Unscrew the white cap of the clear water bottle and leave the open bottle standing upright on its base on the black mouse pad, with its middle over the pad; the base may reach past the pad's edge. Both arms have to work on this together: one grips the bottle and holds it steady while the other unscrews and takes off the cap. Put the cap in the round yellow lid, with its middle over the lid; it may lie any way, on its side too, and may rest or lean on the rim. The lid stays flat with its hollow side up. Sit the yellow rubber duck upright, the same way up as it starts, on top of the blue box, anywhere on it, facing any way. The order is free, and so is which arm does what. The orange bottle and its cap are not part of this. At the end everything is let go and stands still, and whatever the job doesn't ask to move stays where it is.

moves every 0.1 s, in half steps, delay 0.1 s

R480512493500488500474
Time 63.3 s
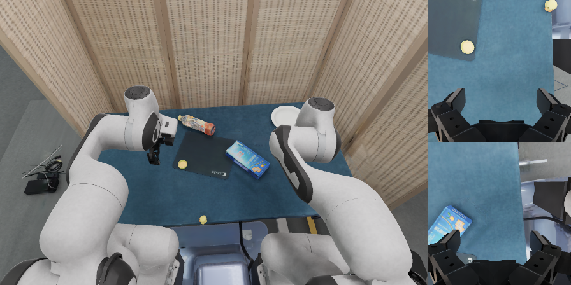C555 R575709369499600498492498400085e568624252 L451705379500600504493504400085e443624258

R460524487500478500474
R425546474500458500478
R398568462502444500487
R377584453502432501500
R366590445502426501500
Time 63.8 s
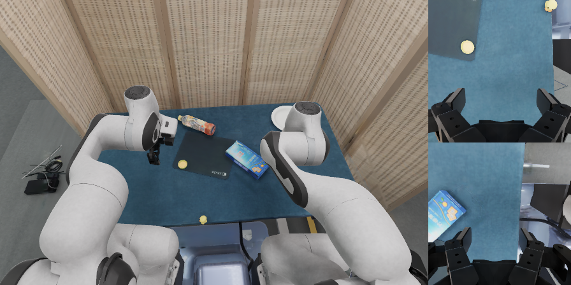C555 R562716366500600497516497401059e572624252 L451705379500600504493504400085e443624258

R366590443502424501500
R366590443505422503500
R369590447503422503500
R369592447503422503500
R369594448500422502500
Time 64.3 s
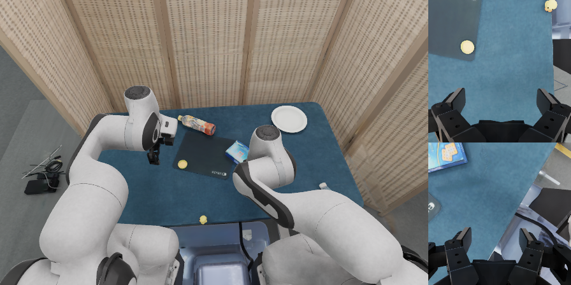C555 R537731357501600500560500420059e578623256 L451705379500600504493504400085e443624258

R368598451498422500500
R366598451498422500500
R366600451496422499500
R364602452496422499500
R362600452494422500500
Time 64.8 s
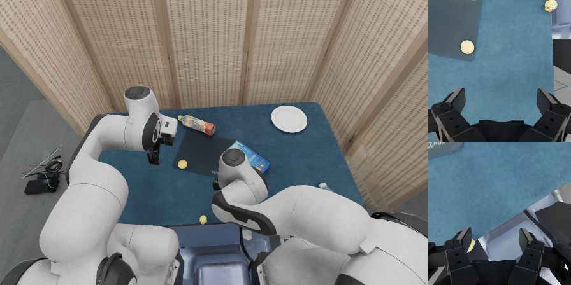C555 R513746348500600503591501459059e575618271 L451705379500600504493504400085e443624258

R368592459494428500500
R378586465494434500500
R403572475494448500500
R426560484494458500500
R455540493496474499500
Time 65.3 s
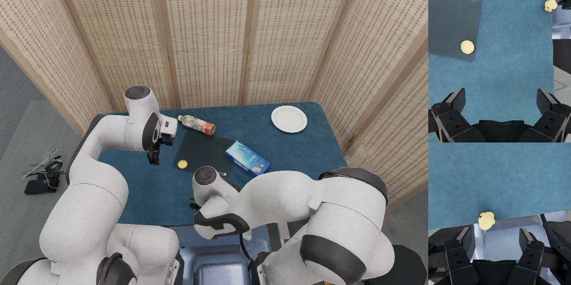C555 R493758341499600501600501495059e562615289 L451705379500600504493504400085e443624258

R475526498498484499500
R486514501500492498500
R492508500500494500500
R494506501
R496506499
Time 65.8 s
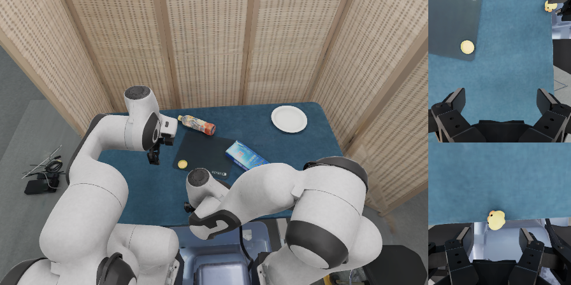C555 R490761341500600500600500501059e557616294 L451705379500600504493504400085e443624258

R498508499
R498506499
R498506500
hold
hold
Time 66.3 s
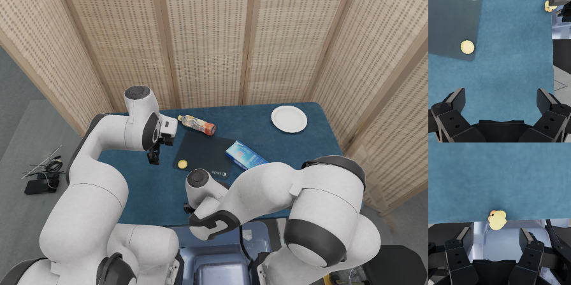C555 R490762340500600500600500502059e556616295 L451705379500600504493504400085e443624258

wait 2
R502498501
R502498501
R502498501
R502498501
R502498501
R504522501
R506546500
R508568498
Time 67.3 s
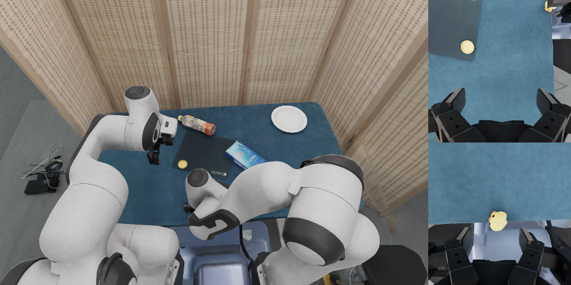C555 R490763341499600501600501503059e555617297 L451705379500600504493504400085e443624258

R509586494
R508584492
R504576493498504499500
R503552495498506499500
R498530499498506499500
